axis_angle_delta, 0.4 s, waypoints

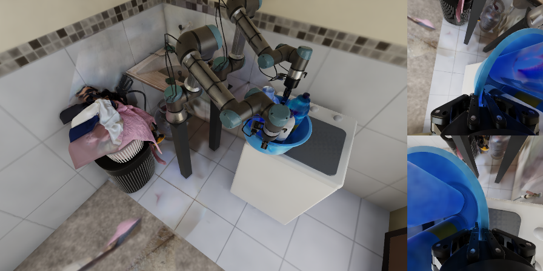R -538 -187 196, -7 21 -98, 32 -92 -22, 7. L -620 143 198, 10 -27 -96, 31 -91 29, 9. Camera -784 774 1001, 42 -44 -79, -72 -69 0

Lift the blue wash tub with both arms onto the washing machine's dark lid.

right position: -9.5 -14.0 0.8; rotation: -0.08 0.66 0.75 0.7; gripper: 0.0
left position: -10.2 -13.6 0.9; rotation: 0.50 0.69 0.52 1.0; gripper: 0.0
